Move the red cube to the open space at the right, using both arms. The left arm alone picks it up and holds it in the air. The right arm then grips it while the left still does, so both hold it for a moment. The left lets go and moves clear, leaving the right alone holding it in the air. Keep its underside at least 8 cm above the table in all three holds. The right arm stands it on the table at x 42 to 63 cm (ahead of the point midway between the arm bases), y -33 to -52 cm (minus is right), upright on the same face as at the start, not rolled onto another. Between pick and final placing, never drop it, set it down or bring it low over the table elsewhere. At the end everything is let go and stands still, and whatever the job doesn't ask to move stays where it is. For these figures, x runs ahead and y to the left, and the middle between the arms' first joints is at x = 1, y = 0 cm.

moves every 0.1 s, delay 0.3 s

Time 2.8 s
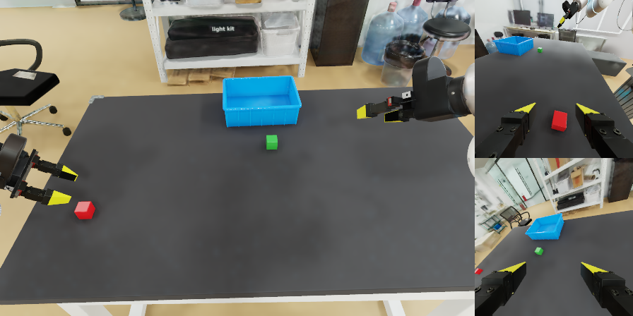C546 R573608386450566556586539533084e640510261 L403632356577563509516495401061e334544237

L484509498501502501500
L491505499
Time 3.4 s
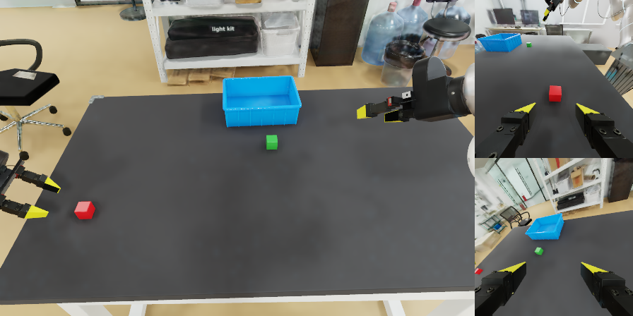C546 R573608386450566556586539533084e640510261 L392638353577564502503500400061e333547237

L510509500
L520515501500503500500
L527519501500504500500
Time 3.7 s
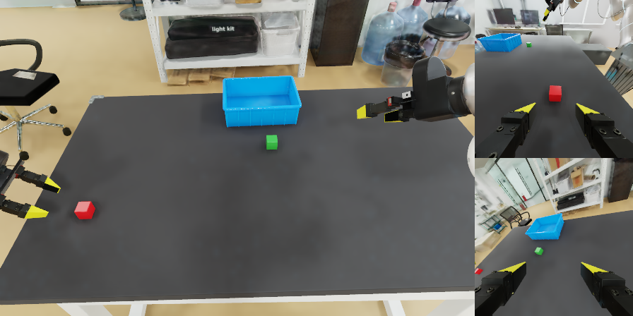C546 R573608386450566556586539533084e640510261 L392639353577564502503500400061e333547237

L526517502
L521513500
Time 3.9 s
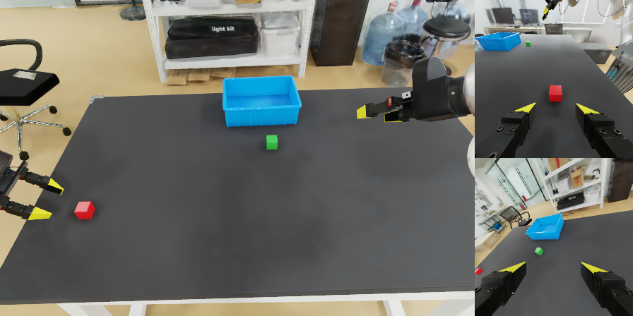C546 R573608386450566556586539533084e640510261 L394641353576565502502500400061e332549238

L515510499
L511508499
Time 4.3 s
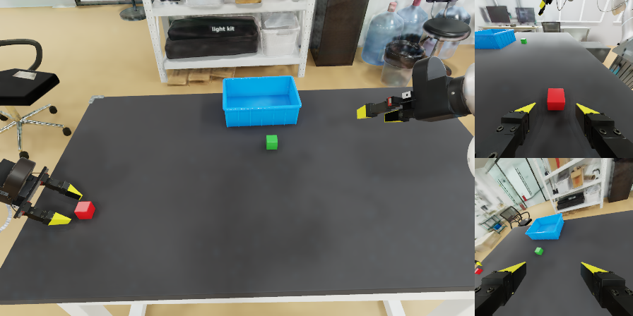C546 R573608386450566556586539533084e640510261 L402647354576565500499501400061e332553242

L504502500
L502501500
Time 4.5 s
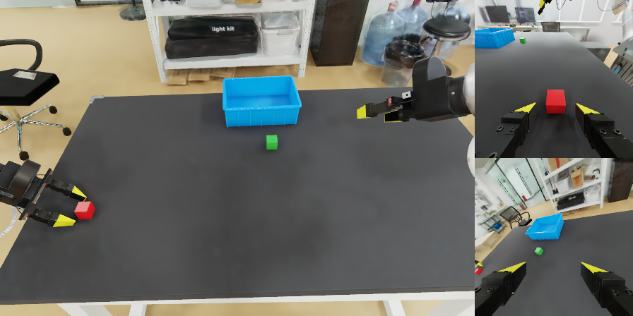C546 R573608386450566556586539533084e640510261 L403648354576565500499501400061e332554242

hold
hold
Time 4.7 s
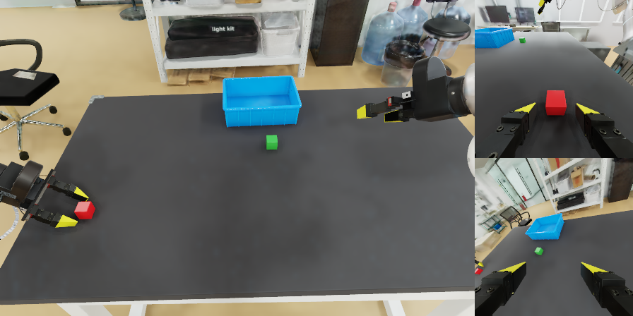C546 R573608386450566556586539533084e640510261 L404648354576564500499501400061e332555243

R498500499500499500475 L501501500499500500460
R496500497501498500475 L501502501499500500460
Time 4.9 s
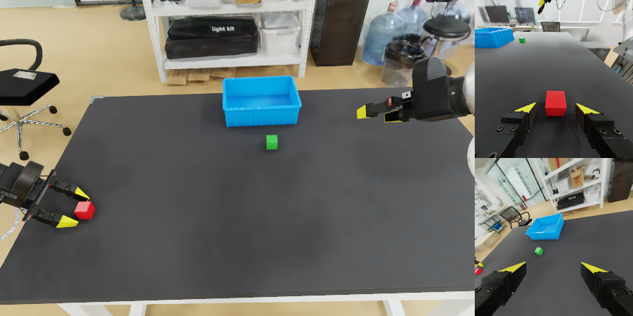C546 R573608386450566556586539533084e640510261 L404649354577564499499500400061e332555243

R491500495502495499486 L501501501500500500460
R488501492502492499500 L500500501500500500472
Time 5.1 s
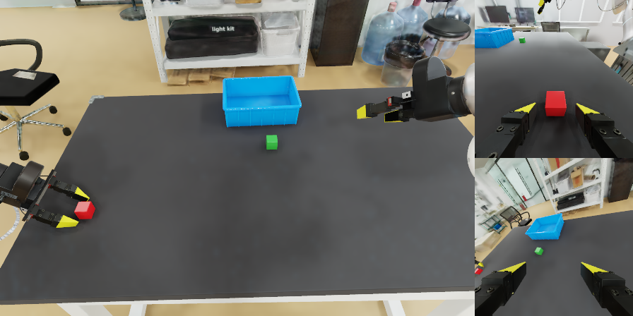C546 R573608386449566556586539533079e640510261 L404649354576564499499500400054e332555243

R482501488503489499500 L500501500500500500472
R480500486504488500500 L500501500500500500472
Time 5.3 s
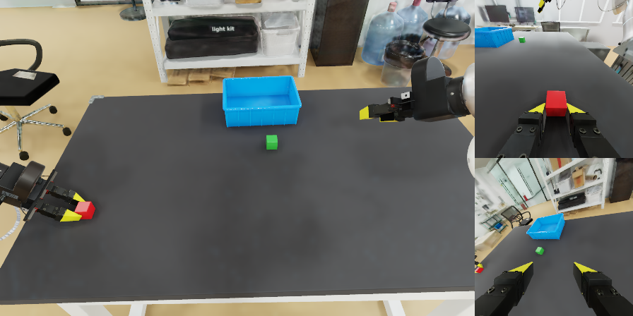C546 R572608385449565556586538535061e641511261 L405649354577564499499500400029e332555243

R475500484504487499500 L500494500
R473500483505486499500 L500488500
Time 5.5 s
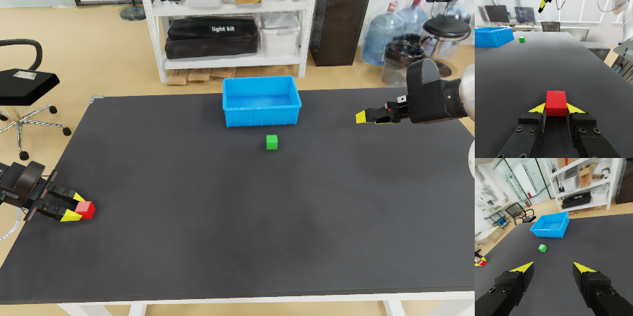C546 R569609383446565553584536542060e643512260 L405649354577564499499500400029e332555243

R471499482505484499500 L500473500
R472501482504484499500 L500461501
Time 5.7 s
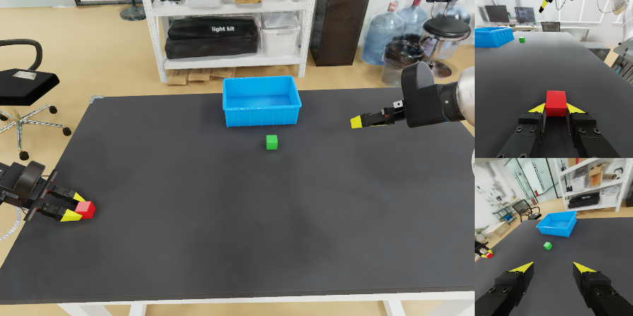C546 R565609381442564550580533550060e646515260 L405649354577564499499500400029e332555243

R472498484505485500500 L510448501
R472498484505485500500 L520441501
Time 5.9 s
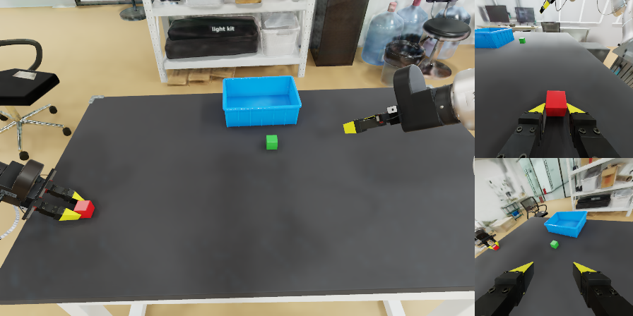C546 R560609377438563546574530560060e649517260 L405647354577564499499499400029e332553242

R472499483504485499500 L544454498
R472499484504485499500 L561470497
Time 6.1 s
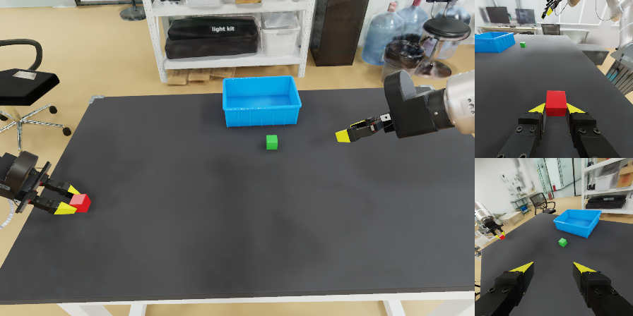C546 R555610373433563540567526569060e652520261 L405639354577564499500499400029e333549241

R472498485505485499500 L574485491
R472499484505485499500 L577491491501502499490
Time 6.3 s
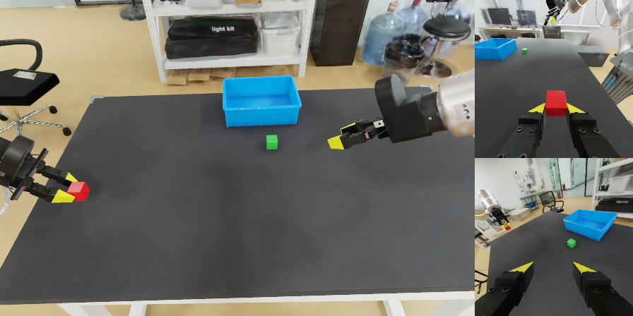C546 R549610370430562535559523577060e654523261 L410629354577564500501499400029e335544240

R472499484505485499500 L578493491
R472499484504485499500 L578494490
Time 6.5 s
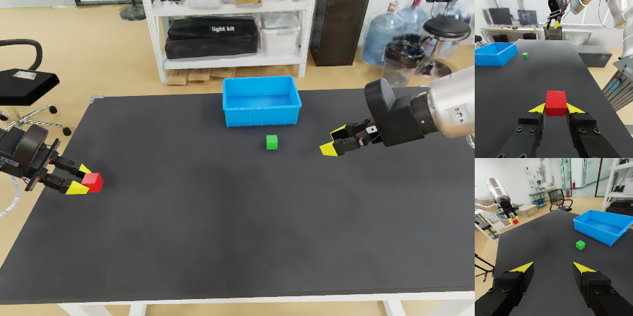C546 R544610366427562529550519584060e656525262 L421625355576565501502500400029e337542241

R472499484504485499500 L578494491
R472499485505485499500 L578494491
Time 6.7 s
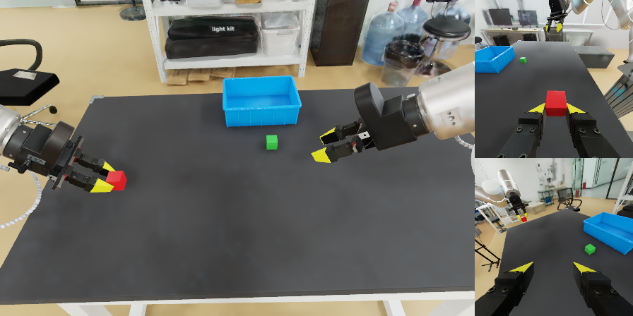C546 R539610363425562523540515590060e656527264 L434623354576565502502500400029e338543245

R474499486505487499500 L578494491500502498490
R476499487504487499500 L578494491
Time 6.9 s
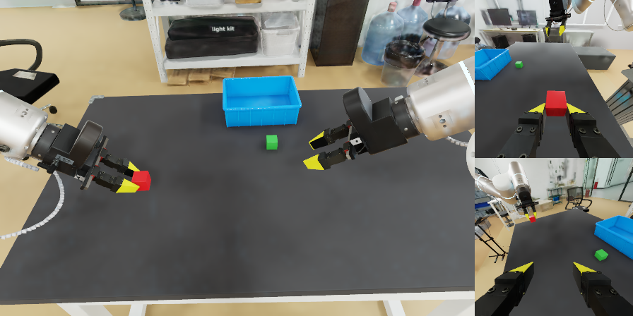C546 R533611359424563516530512595060e656529265 L448622353576565502502500400029e339545250

R480499488503488499500 L577495490
R482498491503491500500 L575495491
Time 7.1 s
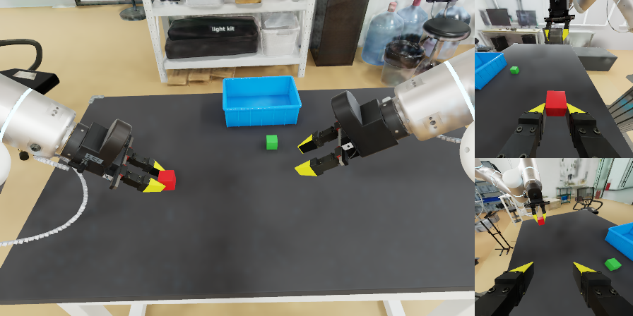C546 R528611356423563511520508598060e656530267 L462621353576565502503500400029e342548257

R486499493503493500500 L564495493
R488500493502494500500 L554496494
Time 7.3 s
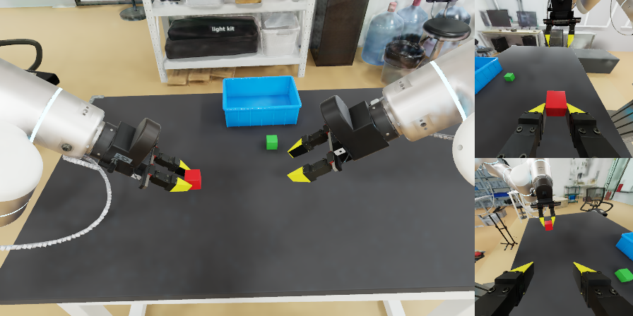C546 R524611353423564505511505599060e655531269 L475621352576564502503500400029e346551264

R492500496501496500500 L537497497
R494500498501497500500 L525498498
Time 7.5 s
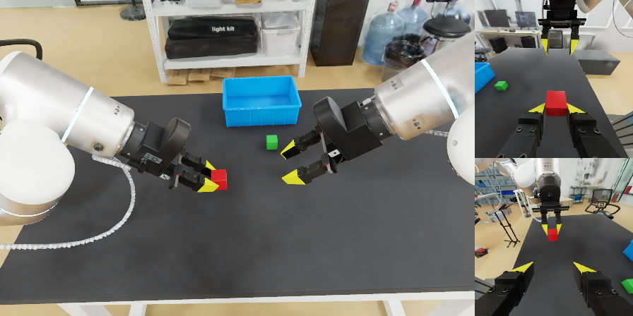C546 R521611351423564502505502600060e654532271 L488620351577564502502500400029e352552271

R497500500 L511499500
L504500500
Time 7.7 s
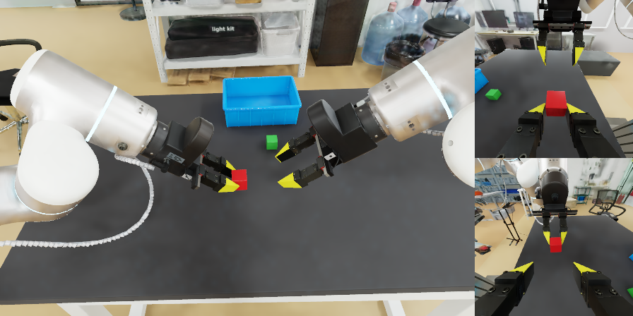C546 R519611349423564500501501600060e653533272 L497619350577564501501500400029e356553275

hold
hold
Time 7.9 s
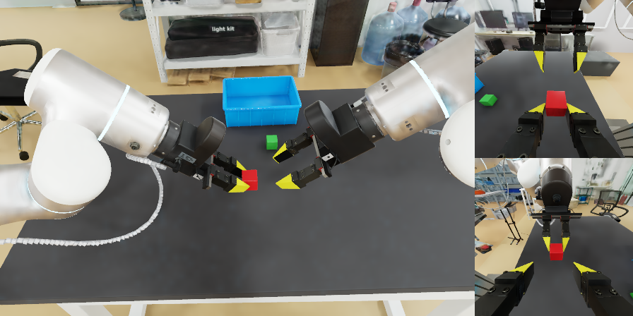C546 R518611349423564499499501600060e653533272 L501619349577564501501500400029e359554278

hold
hold
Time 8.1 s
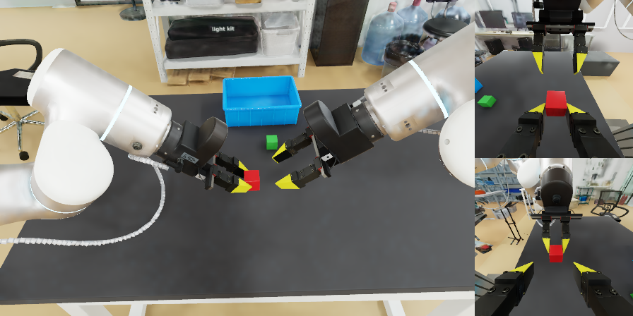C546 R518611349423564499499501600060e653533272 L502619349577564501501500400029e359554278

R496503501
R491506501
R485511501
R482514500
R484514499
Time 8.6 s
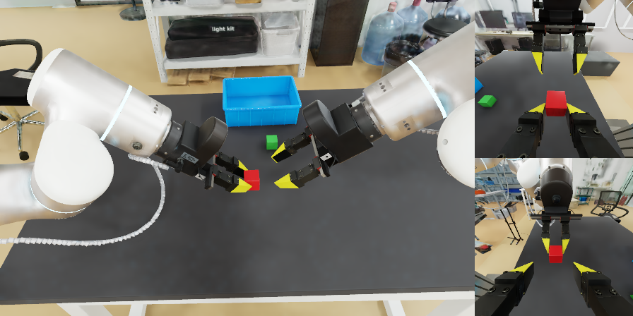C546 R517612350423564499499500600060e652534273 L502619350577564501501500400029e359554278

R487512499
R490509500
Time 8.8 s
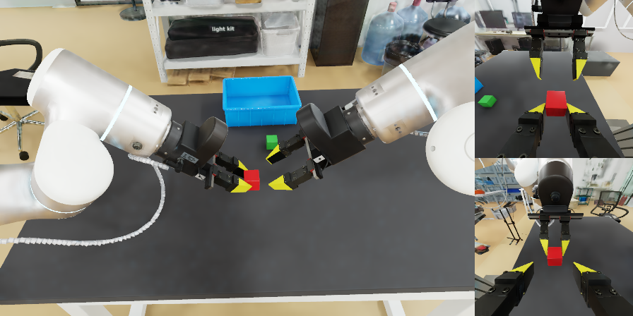C546 R514613350423564499499500600060e650534275 L502619350577564501501500400029e359554278

R492507500
R495505500
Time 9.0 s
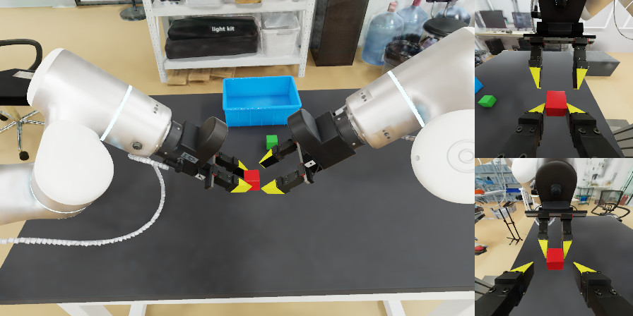C546 R511616350423564499499500600060e648535278 L502619350577564501501500400029e359554278

R496503500
R498502500500500499460
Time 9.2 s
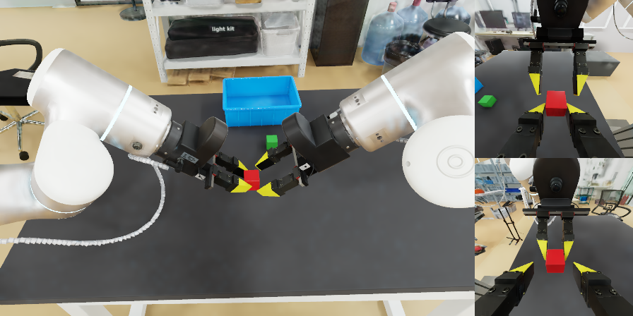C546 R509618350423564499498500600060e646535279 L502619350577564501501500400029e359554278

R499501500500500499460
R500500501500500500460
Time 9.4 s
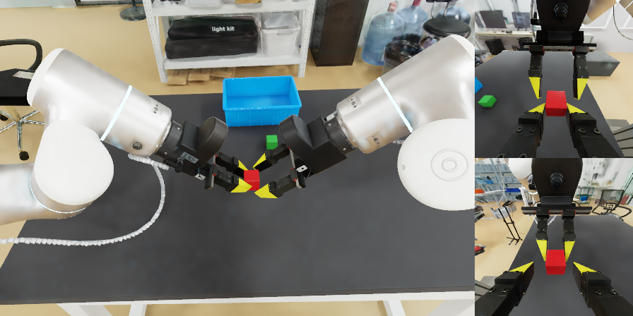C546 R508618350423564498498500600060e646536280 L502619350577564501501500400029e359554278

R500500500500500500471
R500500500500500500471
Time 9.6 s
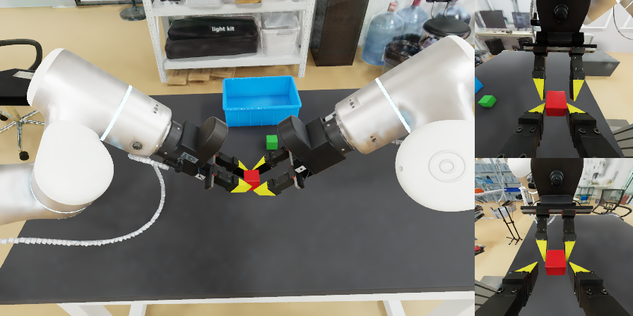C546 R508619350423564498498500600038e645536280 L502619350577564501501500400029e359554278

R500500500500500500471
hold
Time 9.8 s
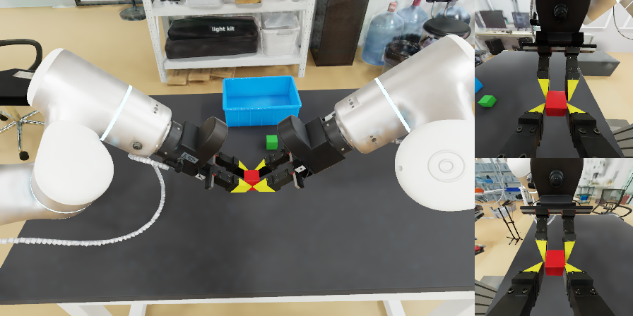C546 R508619350423564498498500600029e645536280 L502619350577564501501500400029e359554278

hold
hold
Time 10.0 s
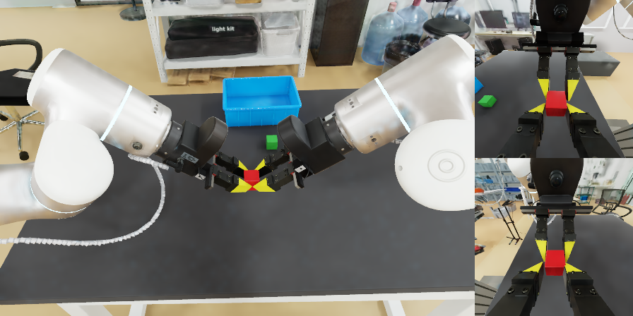C546 R508619350423564498498500600029e645536280 L502619350577564501501500400029e359554278

hold
L500500500500499500532
L500500500500499500532
L500500499500500501526
L500501499500500501507
hold
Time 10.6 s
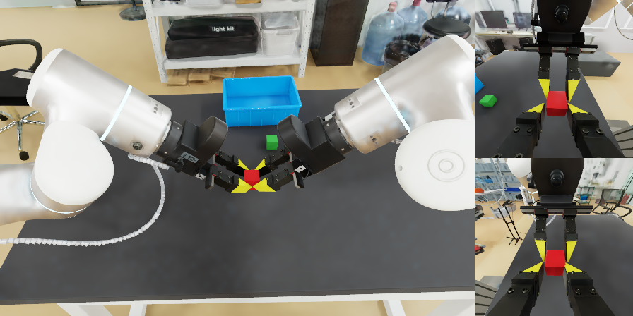C546 R508619350423564499498500600029e645536280 L502619350577564501502500400043e359554278

hold
hold
